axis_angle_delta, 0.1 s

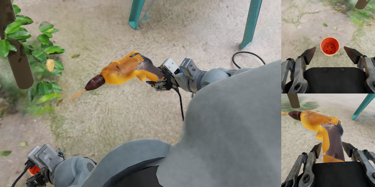R 613 -75 19, 73 39 -57, 54 -83 12, 67. L 401 387 60, 55 34 -76, 53 -85 0, 90. Camera -85 257 1084, 51 -21 -84, -38 -93 0

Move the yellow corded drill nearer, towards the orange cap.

right position: 0.2 0.1 0.9; rotation: 0.92 -0.39 0.01 1.9; gripper: 2.7
left position: -1.3 -0.6 2.7; rotation: 0.15 0.87 0.47 0.2; gripper: 9.0
